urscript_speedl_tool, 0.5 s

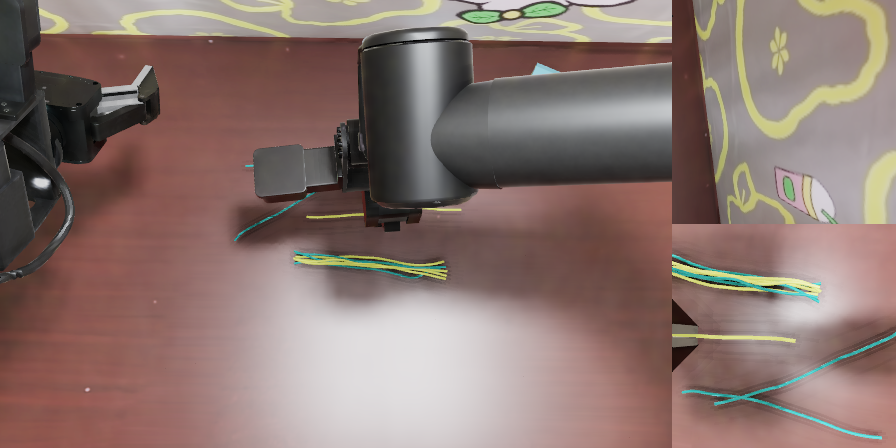R 58 797 243, 1 100 1, -8 -1 100, 2. L -215 624 330, 13 58 80, 99 0 -16, 107. Camera 842, 1 96 27, 100 -1 0

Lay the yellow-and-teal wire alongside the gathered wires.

speedl(in_tool([0.011, -0.023, -0.015, 0.00, -0.01, 0.15]), a=5) # right
rq_move(255) # right
speedl(in_tool([0.000, 0.000, 0.000, 0.00, 0.00, 0.00]), a=5) # left
rq_move(0) # left
